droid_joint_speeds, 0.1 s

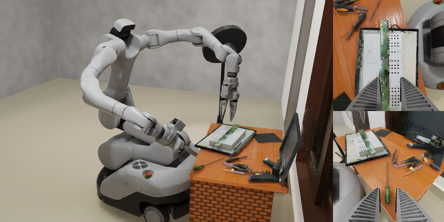R joints -38 -67 -41 -75 37 -7 63, 424 -271 108, 32 70 -64, 91 -42 0, 35. L joints -30 34 113 -77 -34 35 -65, 438 149 148, 0 -14 -99, -100 0 0, 44. Base. Camera 1047 -1579 847, -47 81 -34, 86 51 0

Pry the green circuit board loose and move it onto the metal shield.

done
